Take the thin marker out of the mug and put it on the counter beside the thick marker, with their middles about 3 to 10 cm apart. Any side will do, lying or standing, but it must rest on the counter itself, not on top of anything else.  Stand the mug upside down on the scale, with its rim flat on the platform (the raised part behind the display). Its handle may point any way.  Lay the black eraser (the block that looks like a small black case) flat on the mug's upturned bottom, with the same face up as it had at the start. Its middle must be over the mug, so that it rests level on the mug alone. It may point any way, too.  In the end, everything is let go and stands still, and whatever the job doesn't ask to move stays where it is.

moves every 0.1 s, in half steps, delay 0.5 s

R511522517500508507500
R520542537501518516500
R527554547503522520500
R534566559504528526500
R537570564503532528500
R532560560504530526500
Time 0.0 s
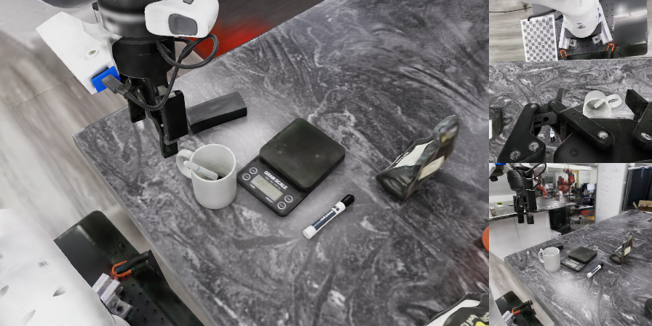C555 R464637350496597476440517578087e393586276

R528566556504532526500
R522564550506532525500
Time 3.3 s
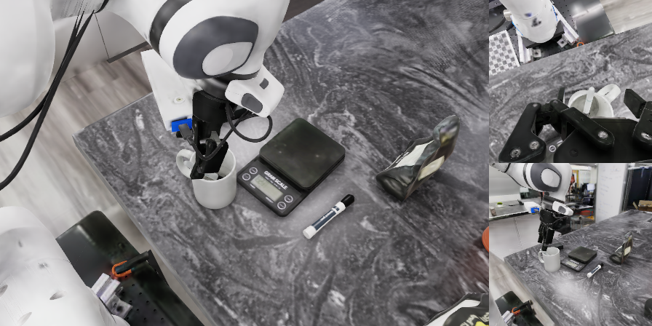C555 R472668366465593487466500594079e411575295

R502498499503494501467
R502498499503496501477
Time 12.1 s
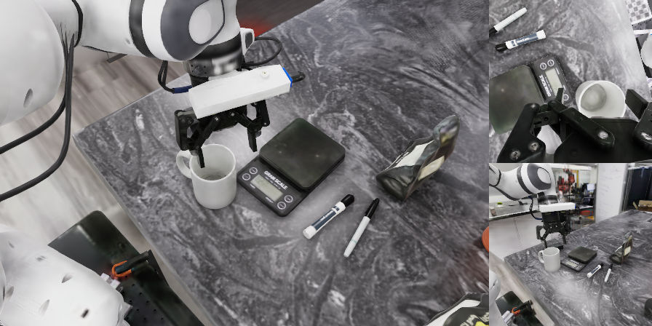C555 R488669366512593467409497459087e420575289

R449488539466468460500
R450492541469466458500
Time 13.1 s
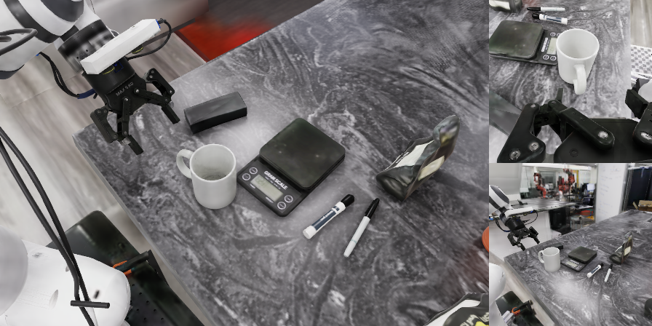C555 R458675380560565453441496419087e421573308

R545498493508500486500
R545498496509502488500
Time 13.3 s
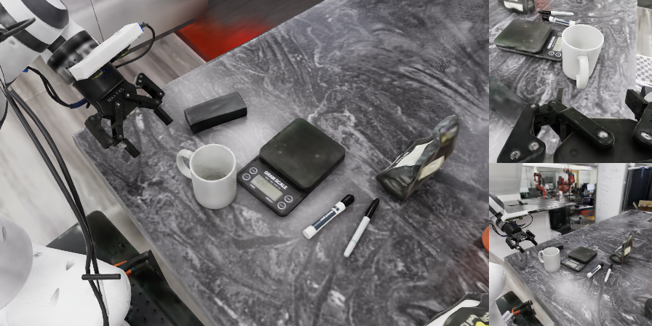C555 R457679382568558455447495415087e421573313

R543496497509502488500
R543496497509500488500
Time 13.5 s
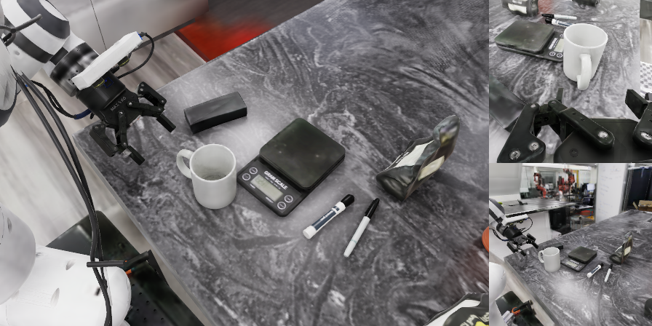C555 R459682380571554454449494414087e422574316

R541496498509500488500
R540494496509500488500
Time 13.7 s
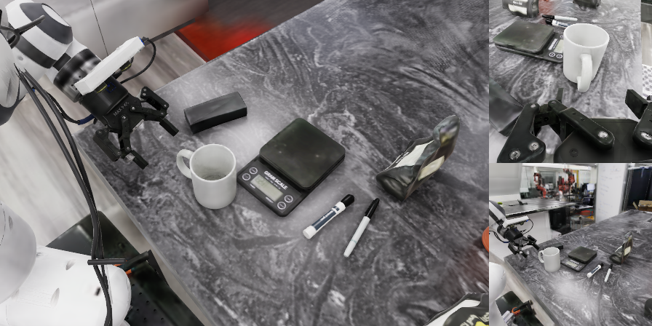C555 R460683379572552454450494414087e422574317

R537490498509502488500
R533486501509502488500
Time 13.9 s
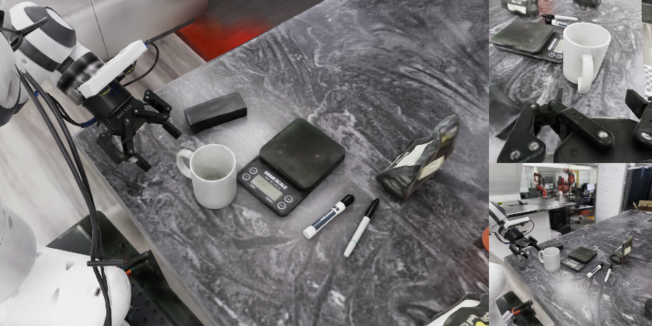C555 R461684379572552454450494414087e422574317

R530484503510502486500
R528484504510500486500
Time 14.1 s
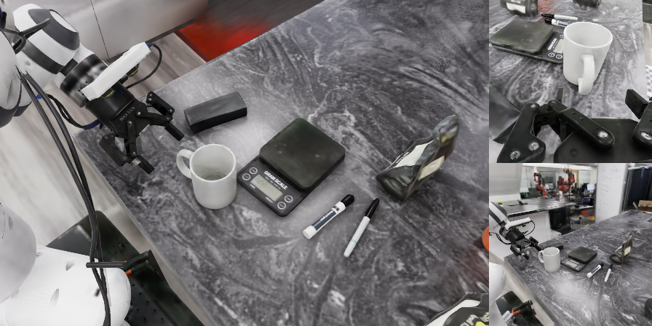C555 R463685378572552454450493414087e422574317

R528484504510500486500
R528482504508500486500
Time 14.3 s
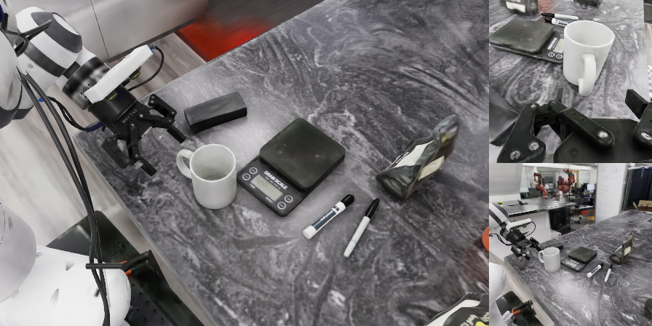C555 R463686378572553454450493414087e422574317

R523484502507500489500
R514486500505500492500
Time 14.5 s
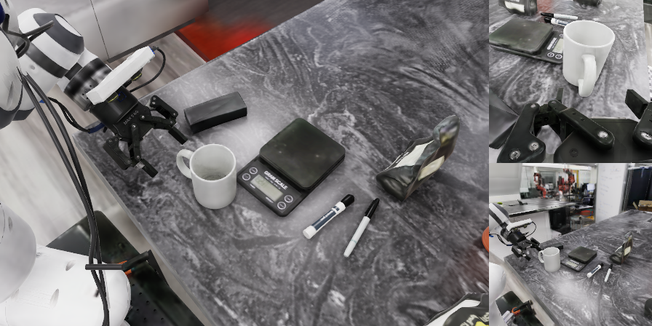C555 R464686377572553454450493414087e422574317

R504490500
R499494498
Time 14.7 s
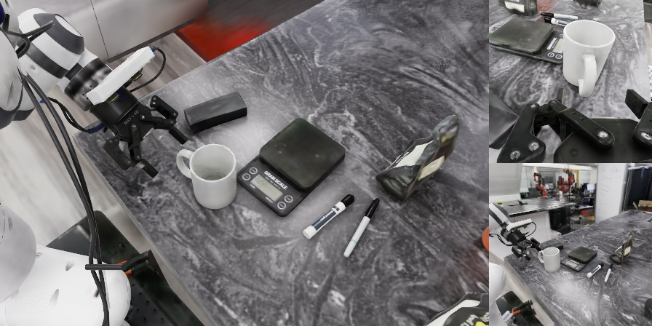C555 R464686378572552454450494414087e422574317

R497496499
hold
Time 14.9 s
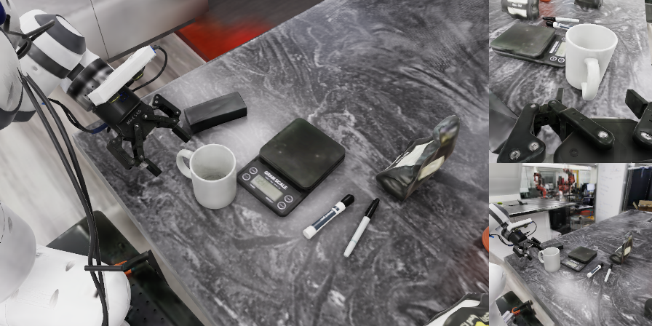C555 R466686378573551455450497414087e423574317

hold
hold
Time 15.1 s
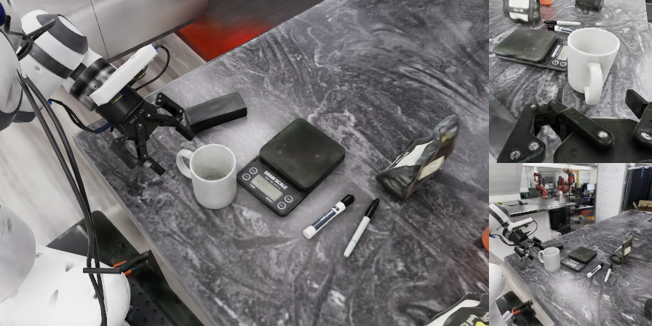C555 R468685378574550456449499414087e422574316

hold
R509508495498500501460
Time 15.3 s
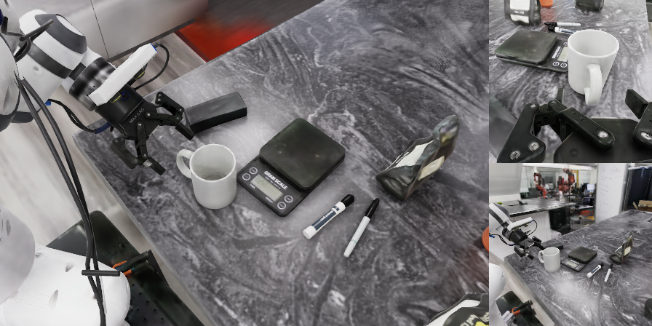C555 R468684378575550456449500414087e422574316

R517514489498500501460
R517514489498500501460
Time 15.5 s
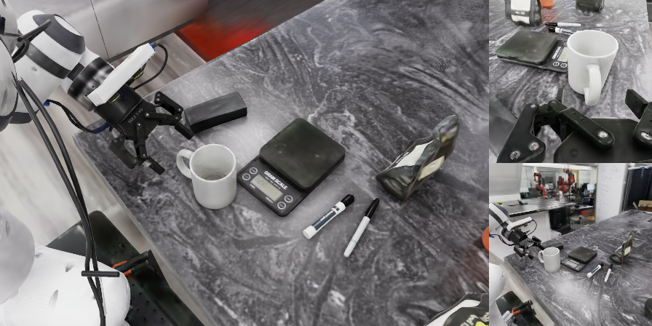C555 R467684378575550457450500414087e422574315

R510512494501500502460
R504508500501500502460
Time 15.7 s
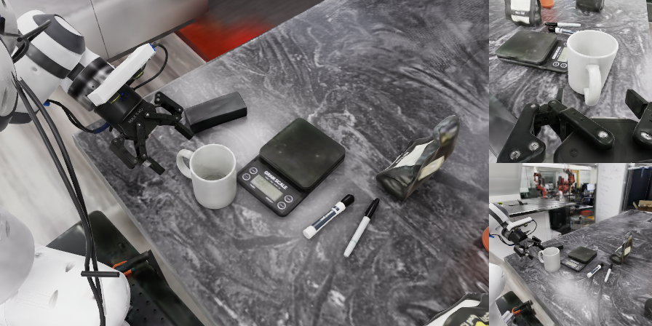C555 R467684378575550457450500414087e422574315

R502506503501498502460
R502504503501498502460
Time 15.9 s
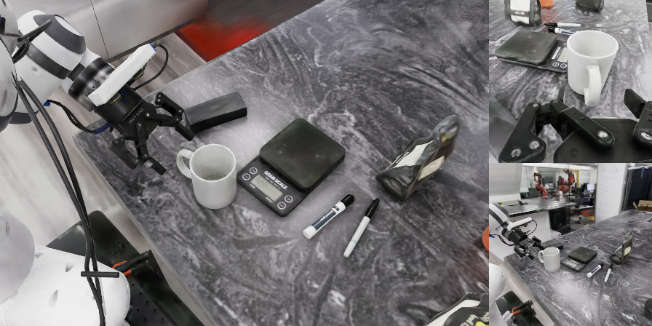C555 R468684378575550456450500414078e422574315

R502504503501500502467
R501504502501500502477
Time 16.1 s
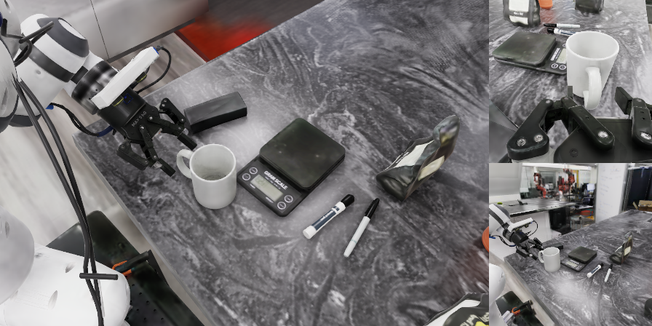C555 R469685376575549456449500414058e422574315

R501502502501500502482
R499486503501500502482
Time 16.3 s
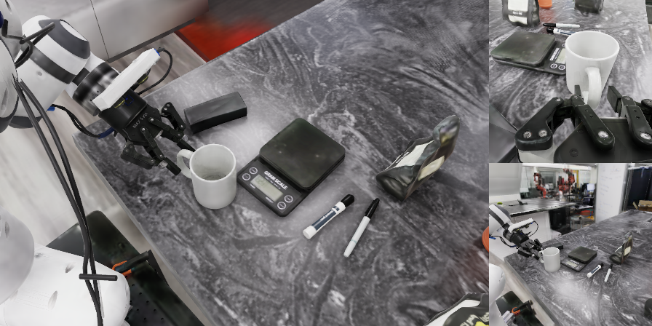C555 R469685376575549456449500414038e422574315

R497468502501500502482
R490438506
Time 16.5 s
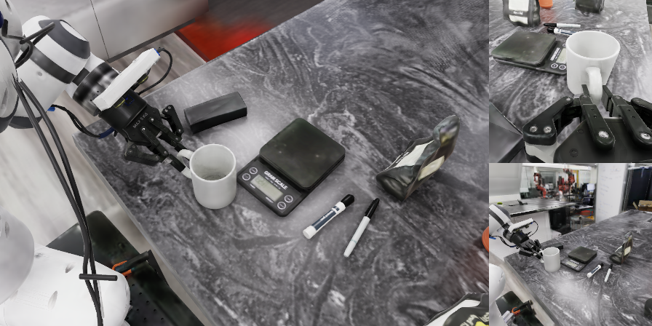C555 R469685376575549456450500414020e422574315

R484408508
R483394506501502506490
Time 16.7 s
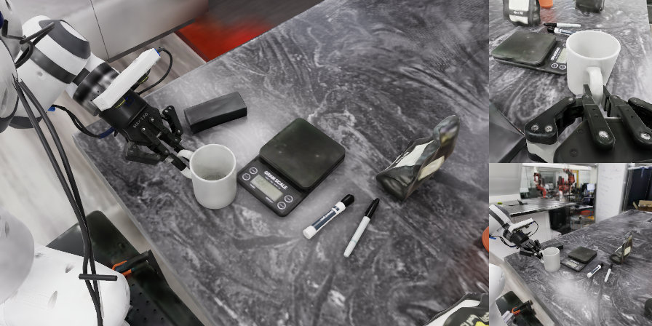C555 R470685376575549456450500414018e422574315

R481388500504506514490
R489402493509510525490
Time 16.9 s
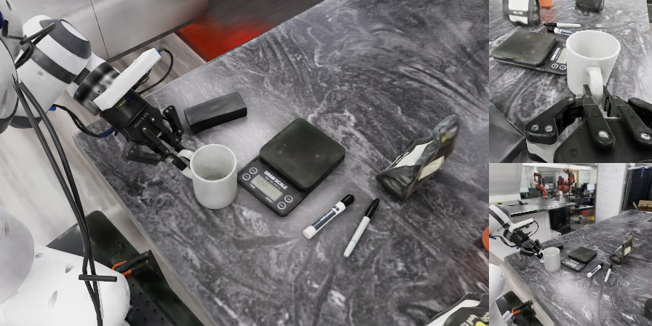C555 R470685377575550456449500414018e422574315

R497416488514514534490
R508428486517516539490
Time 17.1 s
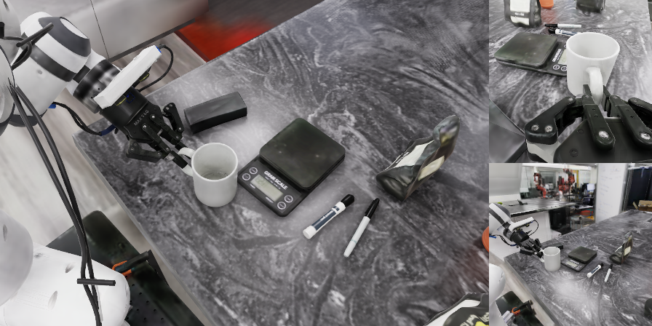C555 R470683377575550457450501413018e422573313

R511438488521514541490
R515444493523514545490
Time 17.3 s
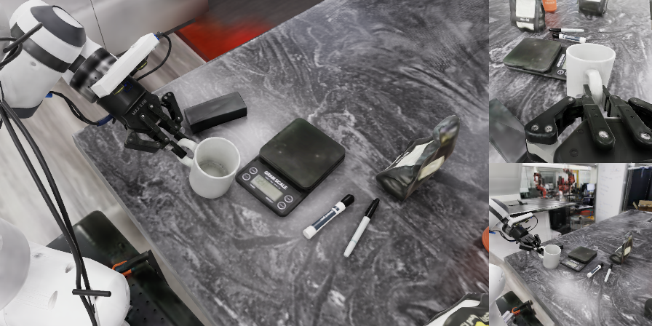C555 R470677379575552459451502413018e420573309

R514448496525512544490
R515448498526512543490
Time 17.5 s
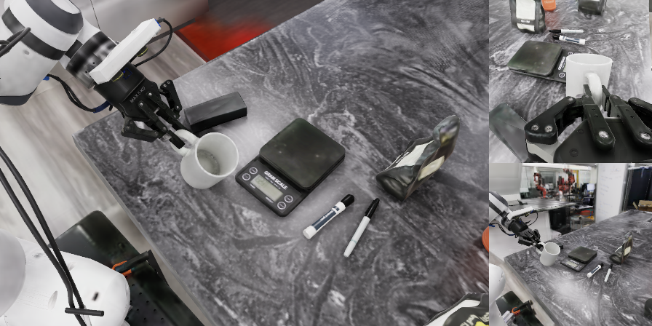C555 R470671379571557459449503414018e419573303

R514450500528512541490
R507460503520508532490
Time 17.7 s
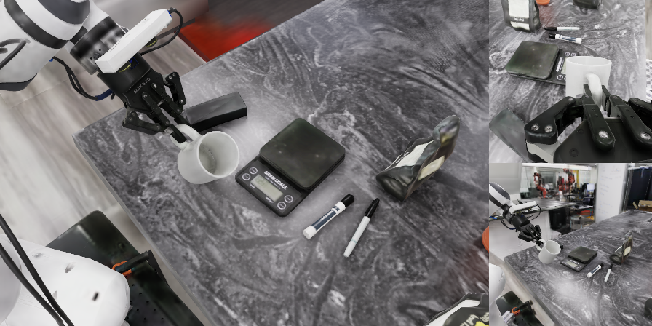C555 R471667378564565459445502417018e419574297

R498472504511504521490
R488482507505500511490
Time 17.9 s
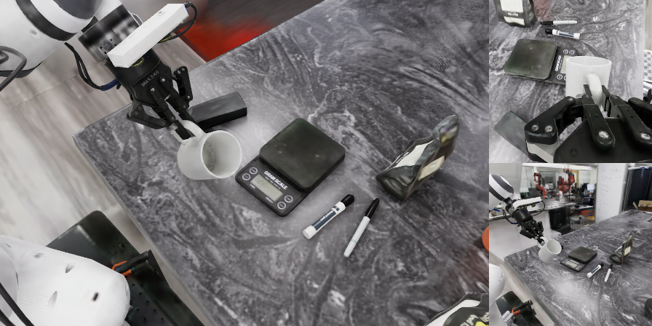C555 R474664378556573461442502419018e419574292

R485488509501498509490
R485490509500498507490
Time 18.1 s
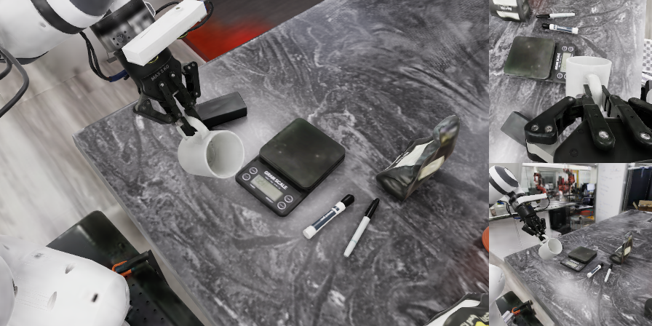C555 R476661377547581465439502421018e419575287

R485490509500498507490
R489490509
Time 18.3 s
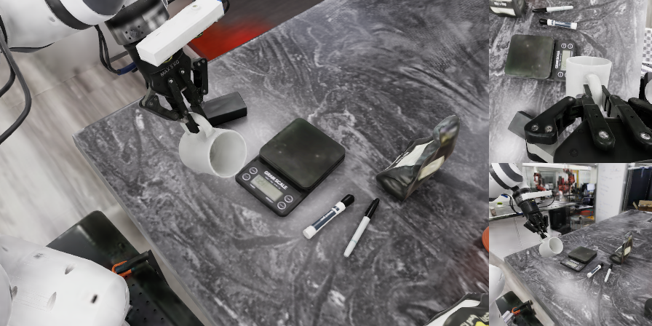C555 R478658376540586469436502423018e419576284

R493490507
R497492502
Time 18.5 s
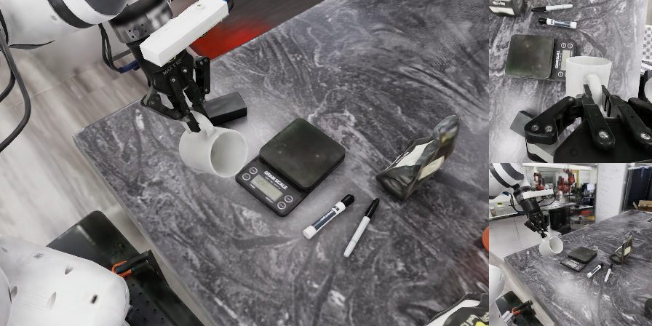C555 R478658376539587470436502423018e419576283

R499496498
R501498494
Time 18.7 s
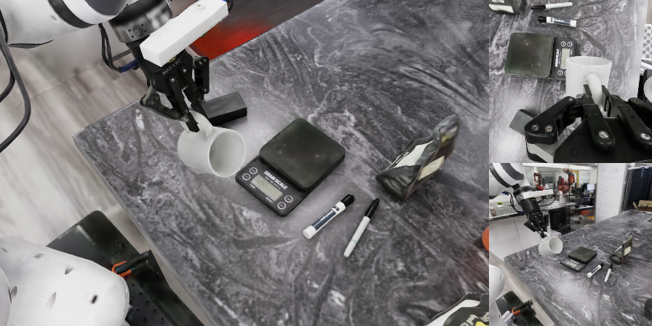C555 R477658377538588470436501423018e419576283

R501500494
R501502497
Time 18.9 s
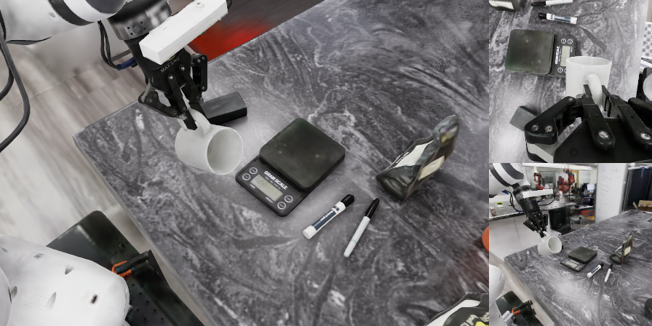C555 R476657377537588471437501423018e419576283

hold
hold
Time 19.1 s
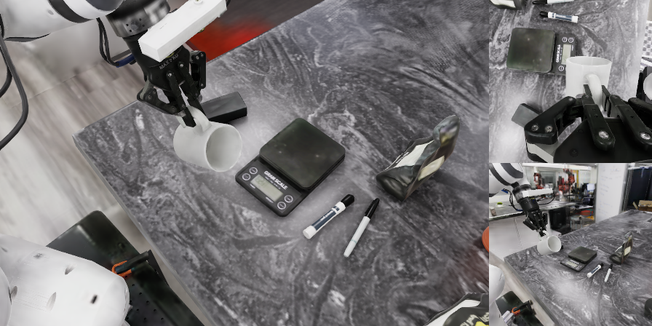C555 R476657378537589472437501422018e419576283

hold
hold
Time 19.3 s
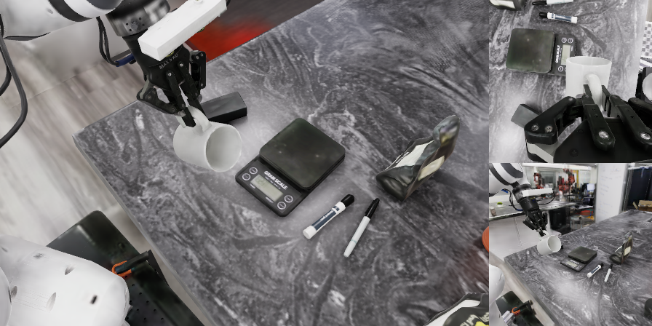C555 R476656378537588471437501422018e419576284

hold
hold
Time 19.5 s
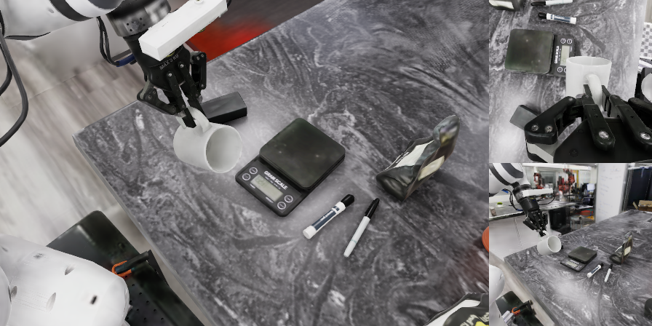C555 R476657378537588470437500423018e419576284

R521500508507514507490
R544500518514526515490
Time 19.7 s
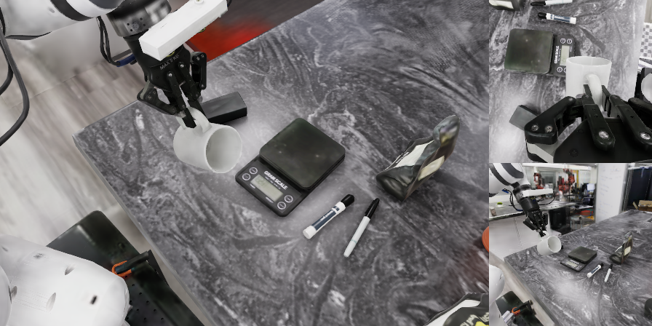C555 R476657378536588470437500423018e419576284

R563502527523536521490
R579504536526542524490
R581508544531544523490
R582510548533546522490
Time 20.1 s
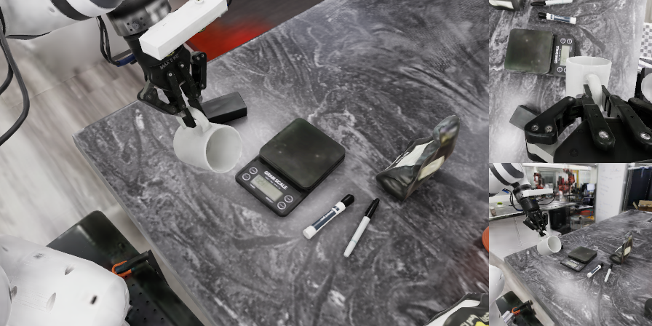C555 R476657378536588470436500423018e419576285

R580510549533546519490
R578508550534546517490
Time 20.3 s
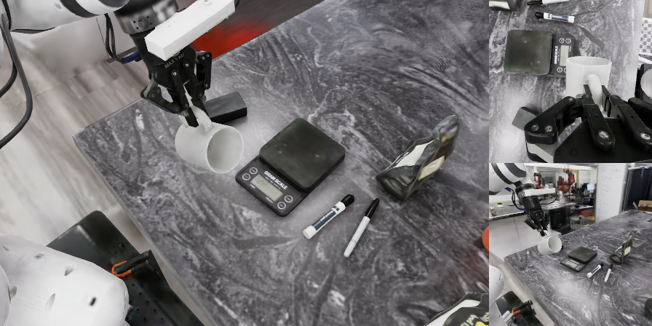C555 R478656378531590470432499427018e419576286

R580506549535546514490
R580506549536546513490
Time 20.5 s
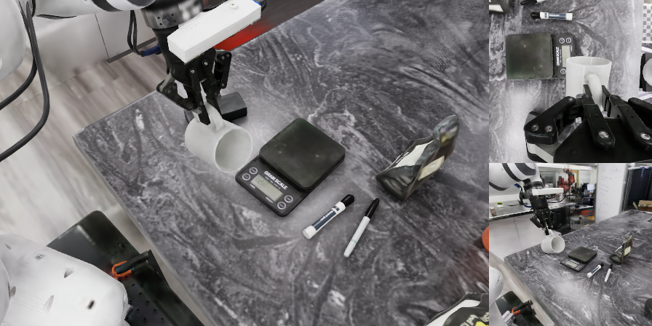C555 R484656379522594473425499434018e421575288

R580506549537548510490
R581506547539548509490
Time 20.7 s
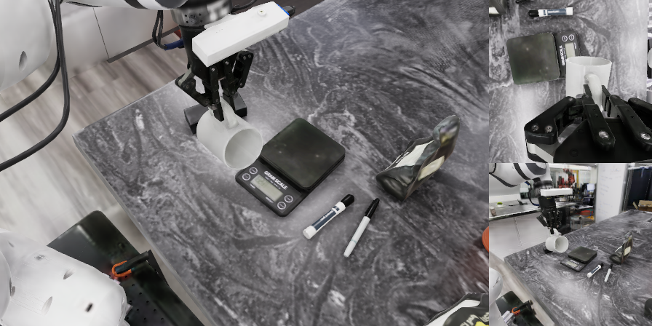C555 R489656381513597478418498442018e423574292

R581504547537548507490
R582504545539548506490
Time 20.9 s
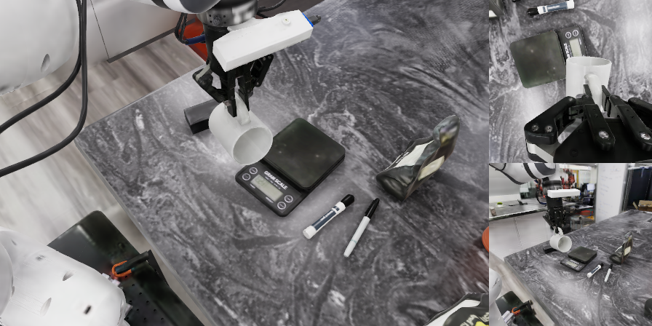C555 R495657384507599485413498452018e425574294

R583506543538548505490
R583506543539548502490
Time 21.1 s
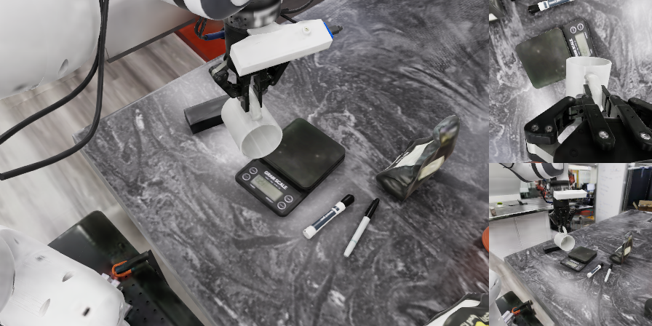C555 R500657387502600493408499461018e427573297

R575524538537546498490
R566542534536546497490
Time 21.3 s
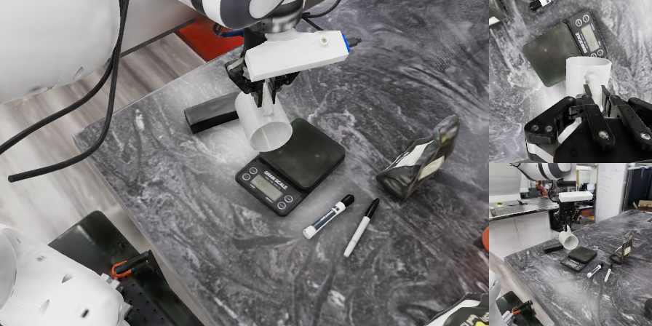C555 R506657390498600502404499472018e429573298

R539560514534534498490
R517572494534522498490
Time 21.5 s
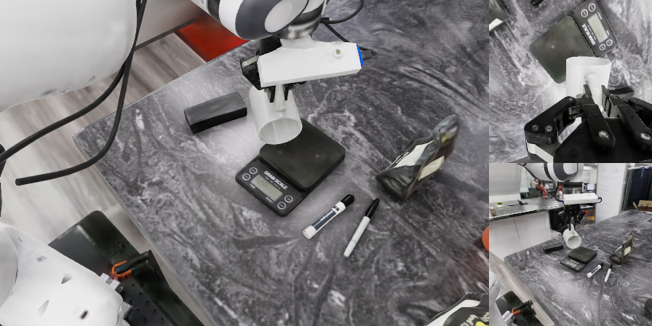C555 R511657392497599512402499482018e430573299

R503556470543512497490
R494538457551506494490
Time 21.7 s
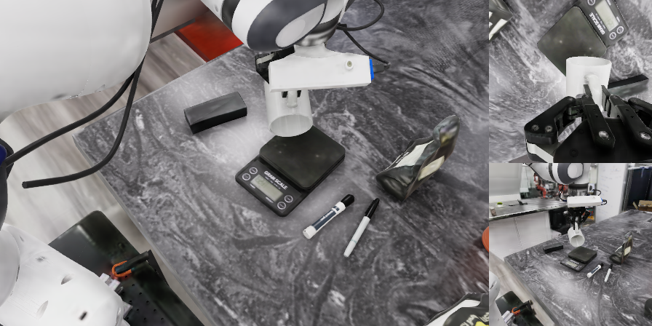C555 R517657395498598521400499493018e431573300

R485520446559504492490
R475524438559502492490
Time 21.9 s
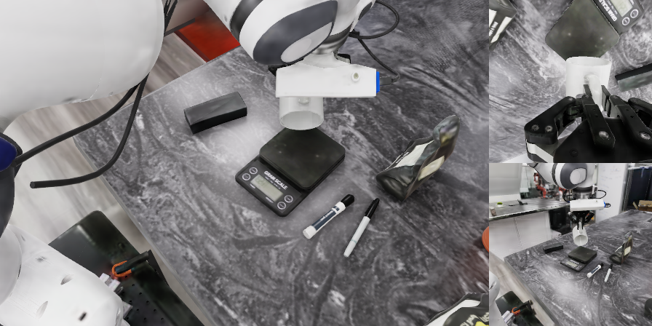C555 R522659398501596529400500503018e433573301

R468534433551500492490
R463544429545500493490
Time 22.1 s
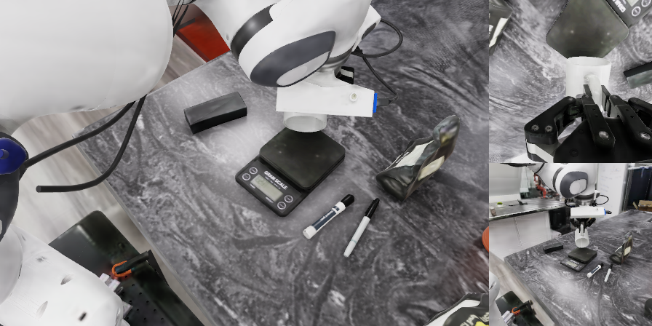C555 R524664398502593536400499508018e433573301

R463558429530500495490
R461570430517500497490
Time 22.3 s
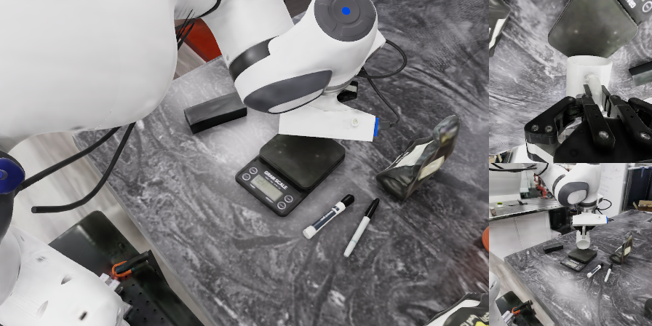C555 R526666396504588547400499510018e433573298

R462562450506500499490
R464568461
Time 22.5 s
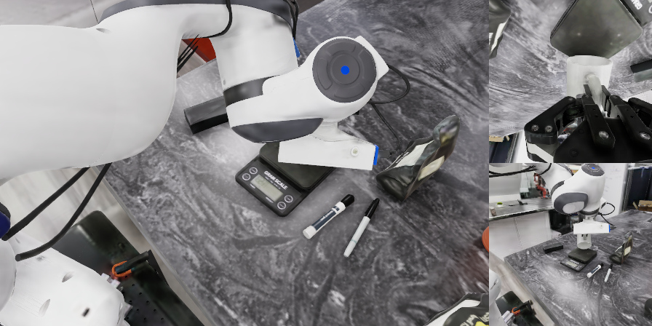C555 R527666392505580559401499510018e432574291

R467570466
R470574467
